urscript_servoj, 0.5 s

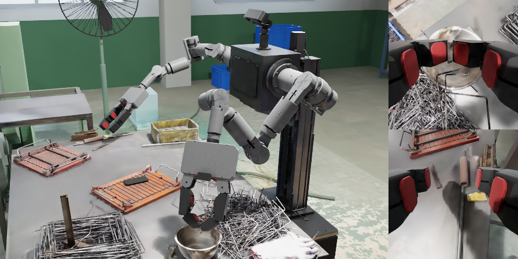R joints -63 7 48 -85 123 29 -38, 649 -535 75, 74 30 -60, 26 -95 -15, 106. L joints -125 -95 104 -106 31 123 -44, 541 603 96, 34 43 -84, 75 -66 -3, 2. Camera 949 1676 859, -32 -88 -34, -94 34 0
servoj([-1.0991, 0.1284, 0.8306, -1.4889, 2.1476, 0.5066, -0.6608]) # right
rq_move(0) # right
servoj([-2.1862, -1.6548, 1.8122, -1.8483, 0.5426, 2.1428, -0.7667]) # left
rq_move(250) # left

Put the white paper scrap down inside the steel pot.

servoj([-2.3793, -1.5885, 1.5976, -1.5370, 0.3151, 2.1131, -0.7213]) # left
rq_move(255) # left
